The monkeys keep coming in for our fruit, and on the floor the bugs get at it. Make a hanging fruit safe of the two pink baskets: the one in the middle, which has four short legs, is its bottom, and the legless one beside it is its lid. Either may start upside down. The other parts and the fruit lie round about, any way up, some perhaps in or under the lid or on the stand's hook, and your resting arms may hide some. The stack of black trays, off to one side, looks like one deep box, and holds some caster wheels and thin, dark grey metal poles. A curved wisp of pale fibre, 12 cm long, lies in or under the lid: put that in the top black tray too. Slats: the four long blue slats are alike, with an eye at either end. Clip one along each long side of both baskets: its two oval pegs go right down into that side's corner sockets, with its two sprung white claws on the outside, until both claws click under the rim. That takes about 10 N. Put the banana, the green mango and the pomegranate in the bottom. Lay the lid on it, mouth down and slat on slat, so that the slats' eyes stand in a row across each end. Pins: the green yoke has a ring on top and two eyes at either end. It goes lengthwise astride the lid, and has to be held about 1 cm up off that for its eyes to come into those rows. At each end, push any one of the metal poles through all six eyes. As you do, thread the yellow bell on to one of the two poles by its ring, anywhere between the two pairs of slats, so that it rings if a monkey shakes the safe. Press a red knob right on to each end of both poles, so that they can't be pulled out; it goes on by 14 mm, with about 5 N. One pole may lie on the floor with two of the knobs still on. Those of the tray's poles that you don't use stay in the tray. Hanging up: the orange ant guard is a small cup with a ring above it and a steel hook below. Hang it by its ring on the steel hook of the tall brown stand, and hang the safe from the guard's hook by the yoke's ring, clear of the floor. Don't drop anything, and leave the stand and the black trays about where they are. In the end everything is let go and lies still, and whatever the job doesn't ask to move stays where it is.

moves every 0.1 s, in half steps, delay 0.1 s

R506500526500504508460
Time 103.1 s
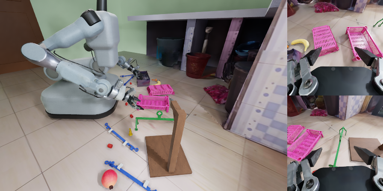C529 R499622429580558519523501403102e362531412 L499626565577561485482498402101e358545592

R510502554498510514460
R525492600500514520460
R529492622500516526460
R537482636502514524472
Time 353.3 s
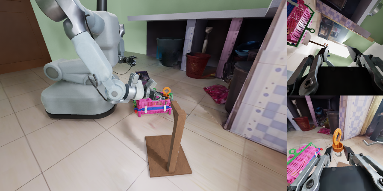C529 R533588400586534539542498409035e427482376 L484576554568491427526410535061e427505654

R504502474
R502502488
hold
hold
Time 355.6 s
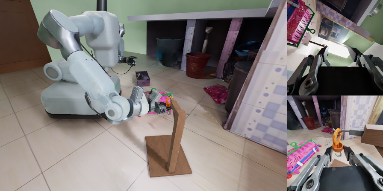C529 R535593384580533551554500416035e419503375 L484576554568492427526410534061e427505654

R498504500
hold
R498504500
R498504500
R498504498
R498502498
R498502500
R496502500
R496502500
R498504502
R498502502
hold
R498502502500500500520
R498502502500500500520
R498502502500500500517
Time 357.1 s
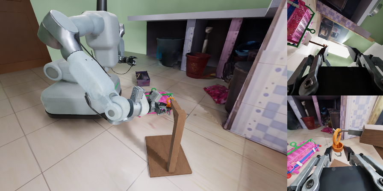C529 R535593384580533551554500416043e419504375 L484576554568492427526410534061e427505654

R498502502500500500505
hold
hold
hold
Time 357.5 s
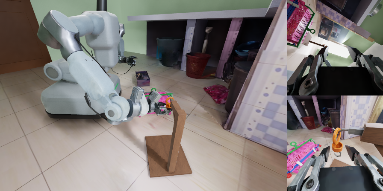C529 R535593384580533550554500416054e419503375 L484576554568492427526410534061e427505654

R474488484
R448478468
R432502489508496506500
R426528521516492510500
R442542558518496512500
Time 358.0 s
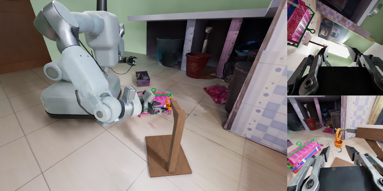C529 R525591382578532553555504417054e421496375 L484576554568492427526410534061e427505654

R465542584514500512500
R487534622512502512480
R501532640510506514480
R507524652508506512487
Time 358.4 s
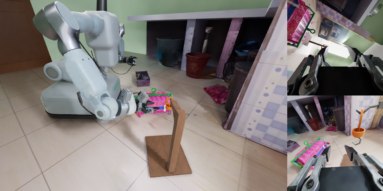C529 R520600400577534554552516416043e421496375 L484576554568492427526410534061e427505654

R505524654506506512500
R507518652502510512500
R511512654498512512500
R515504656494514510500
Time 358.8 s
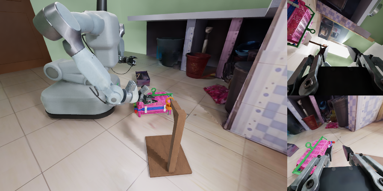C529 R521607428577542548544520412035e420499375 L484576554568492427526410534061e427505654

R517502656490516510500
R515500658488516510500e444636528
R515496656488516508500e444674552
R513498648488518506500
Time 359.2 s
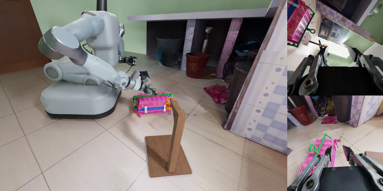C529 R523611457578553533531513406035e413519380 L484576554568492427526410534061e427505654

R513504650486518506500
R507506632488516506500
R505506612490512504500
R505506574492508502500
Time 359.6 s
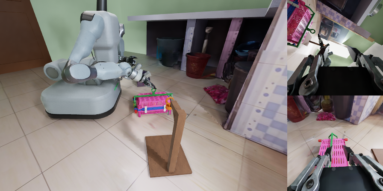C529 R525613484579560516518503402035e411554399 L484576554568492427526410534061e427505654

R502508550494504504500
R502506518
R502502506
R502502496
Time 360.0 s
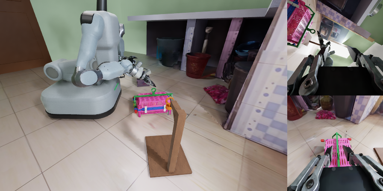C529 R525613493578562512515500401035e413564410 L484576554568492427526410534061e427505654

R502502496
R502502498
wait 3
R498532498
R496562498
R490580498
R490580498
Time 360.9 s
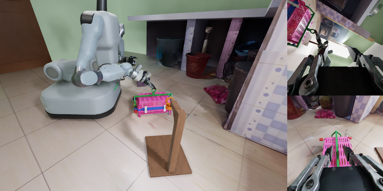C529 R526621492578561511515500401035e413565411 L484576554568492427526410534061e427505654

R492564498
R494550498
R498532500
R498522502
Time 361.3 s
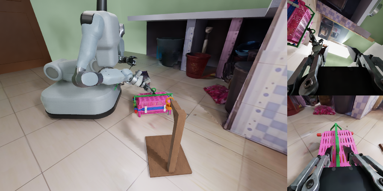C529 R525632492578562511515499401035e413566412 L484576554568492427526410534061e427505654

R500508502500500498465
R500502502502500498465
R498500502502500500478
R498500502500500500492
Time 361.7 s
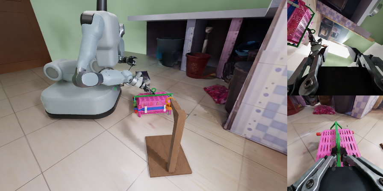C529 R525634492578561511515499401009e413566413 L484576554568492427526410534061e427505654

R498502502500500500492
R498500502500500500492
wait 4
R498494500
R498488500
R500478502
R502470502
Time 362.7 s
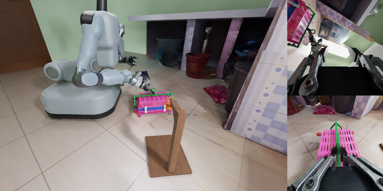C529 R524633492578561511515499401009e412566413 L484576554568492427526410534061e427505654

R508460502
R514450502
R516458502
R514470504
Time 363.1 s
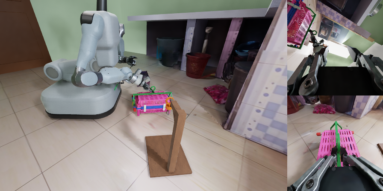C529 R523629492577563511515498401009e412565412 L484576554568492427526410534061e427505654

R512482502
R512482502
R512482502
R512482502
R512482502
R512482502
R510486500
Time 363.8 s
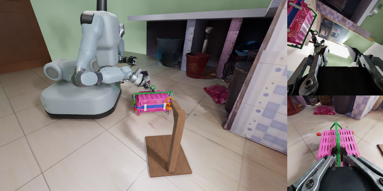C529 R524627492577562511515499401009e412565411 L484576554568492427526410534061e427505654

R506492500
R504496500
R504496502
R502496502
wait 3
R504490480
R506482458
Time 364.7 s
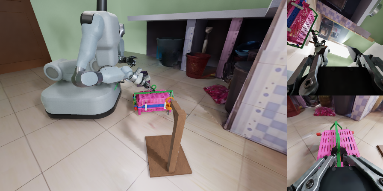C529 R525626492578562511515499401009e413565411 L484576554568492427526410534061e427505654

R507476436
R507474432
R506480450
R508480448
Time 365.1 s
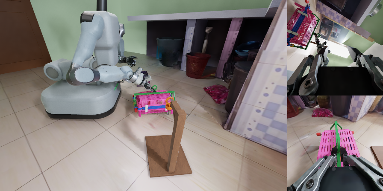C529 R526622480578562511515499401009e411557402 L484576554568492427526410534061e427505654

R506478442502500498492
R507476434e484454464
R507480432e484454466
R507484432
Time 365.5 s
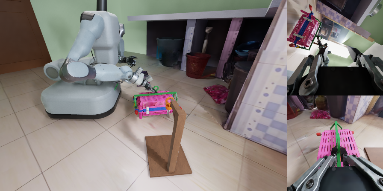C529 R528618468579561511515499401009e410548394 L484576554568492427526410534061e427505654

R507486430
R509488430500502498492
R507494428
R507498426
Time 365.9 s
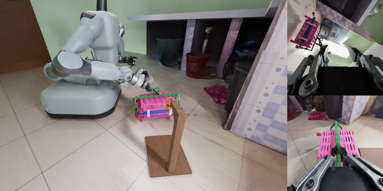C529 R529615455579560512515500401009e409537387 L484576554568492427526410534061e427505654

R509500422
R509500422498502498492
R509500424
R507502420
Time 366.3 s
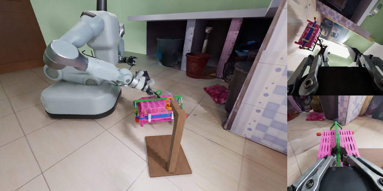C529 R530614442580559512515500401009e409525382 L484576554568492427526410534061e427505654

R509500418
R511498420e502456488
R511498420498502498492e502460490
R509498418
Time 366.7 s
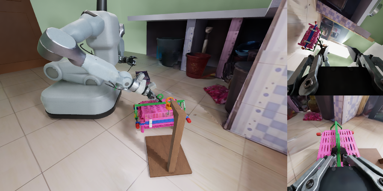C529 R531614428580559512515500401009e411515378 L484576554568492427526410534061e427505654

R509498418
R511498418
R511498418498502498492
R511498428
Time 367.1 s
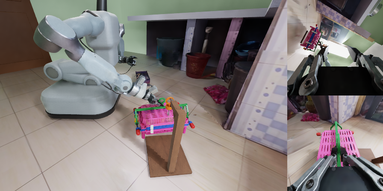C529 R533614416580559512515501401009e413507376 L484576554568492427526410534061e427505654

R509498432
R510498440
R512496444e504490498
R512496450
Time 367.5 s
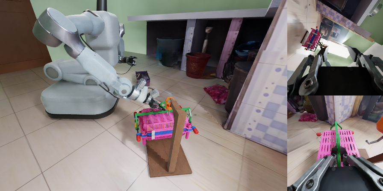C529 R534614404580559512515500401009e416502375 L484576554568492427526410534061e427505654

R510496458
R508498460
R508496466
R508494476
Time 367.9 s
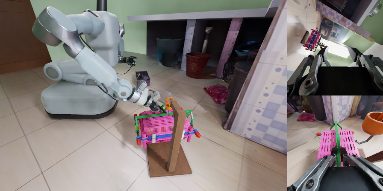C529 R534614398580559512515500401009e416501375 L484576554568492427526410534061e427505654

R510494478
R508494476
R510494472
R510494472
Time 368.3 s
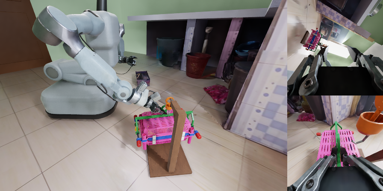C529 R535614396580559512515500401009e417500375 L484576554568492427526410534061e427505654

R510494476
R508494480
R508494486
R508494488
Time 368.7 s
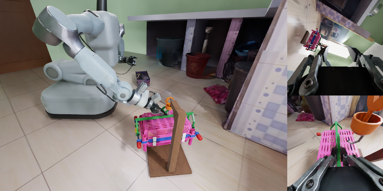C529 R535614393580559511514500401009e417500375 L484576554568492427526410534061e427505654

R508494488
R508494488
R506494488
R506494488
R504496490
R504496492
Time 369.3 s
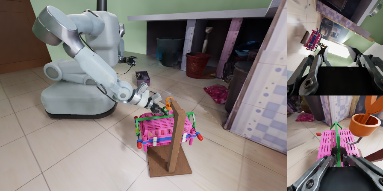C529 R535614393580559511514499401009e417500375 L484576554568492427526410534061e427505654

R504496492
R504496496
R502498496
R502498496
R502498496
R502498496
R502498496
R502498496
hold
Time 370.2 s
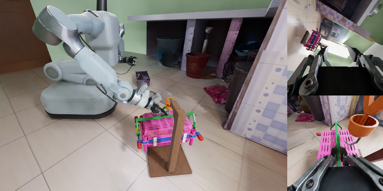C529 R536613392580559511514499401009e417500375 L484576554568492427526410534061e427505654

hold
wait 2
R502500492
R502500484
R504500480
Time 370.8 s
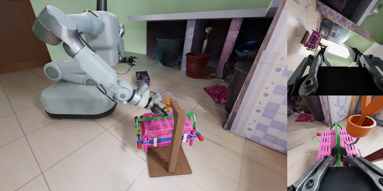C529 R536613391580559511514499401009e417500375 L484576554568492427526410534061e427505654

R504500480
R504502482
R502506482
R502508484
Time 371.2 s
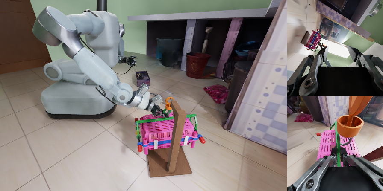C529 R536614387581558511514499401009e416501375 L484576554568492427526410534061e427505654

R502510484
R500514488
R498516490
R498516494
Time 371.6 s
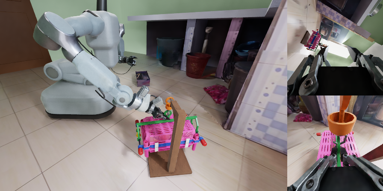C529 R537615385581558511514499401009e414505376 L484576554568492427526410534061e427505654

R498516498500500504492
R498512500
R498512502500500504492
R498516502498500506492
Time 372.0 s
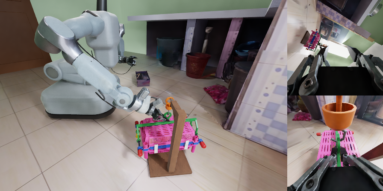C529 R537617384580559510513499401009e413508376 L484576554568492427526410534061e427505654

R496512502
R498504502
hold
hold
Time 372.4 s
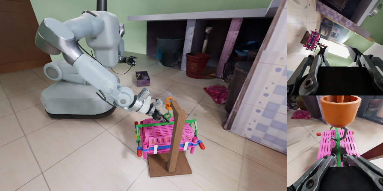C529 R537619384579561510514499401009e413509377 L484576554568492427526410534061e427505654

R498502504
R498502502
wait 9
R500500502500500500514
R500500502500500500505
hold
R492512500
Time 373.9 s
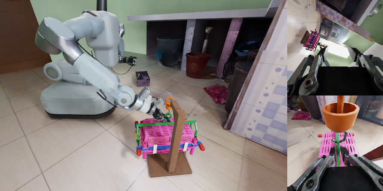C529 R538617384579560510514498401015e413509377 L484576554568492427526410534061e427505654

R490512500
R490512500
R490512500
R492510500500500502517
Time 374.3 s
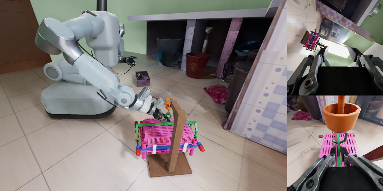C529 R538618384579560510514499401014e413509377 L484576554568492427526410534061e427505654

R492510500500500502517
R492510498500500502511
R492510498
R492510498
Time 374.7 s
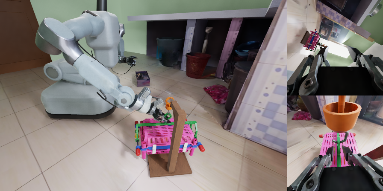C529 R538618384579560510514499401030e413509377 L484576554568492427526410534061e427505654

R492510500
R492510500
R480496498500500502516
R468482494500500502516
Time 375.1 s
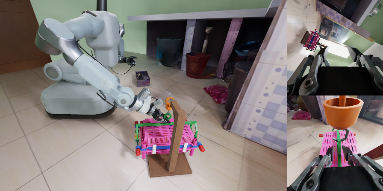C529 R537618384579560510513499401032e414507377 L484576554568492427526410534061e427505654

R464476498500498502511
R462480502
R448476502
R434470501
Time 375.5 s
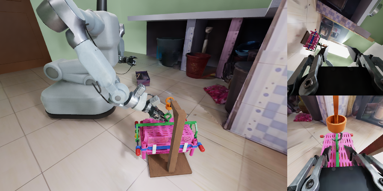C529 R531611382580559510513499401045e428487376 L484576554568492427526410534061e427505654

R426462499
R430452497e514426522
R430448497e494432520
R432446495
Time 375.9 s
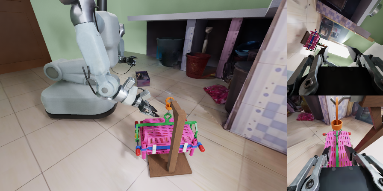C529 R518602381579561511514499401045e439469380 L484576554568492427526410534061e427505654

R460468498
R484494502e492490502
R498500504e490502498
hold
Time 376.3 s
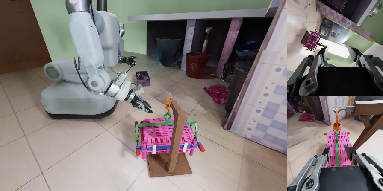C529 R512596381579561511514499401045e439462383 L484576554568492427526410534061e427505654

hold
hold
hold
hold
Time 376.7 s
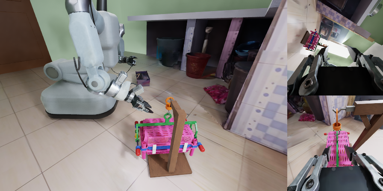C529 R511596381579561511514499401045e438462383 L484576554568492427526410534061e427505654

hold
hold
hold
hold
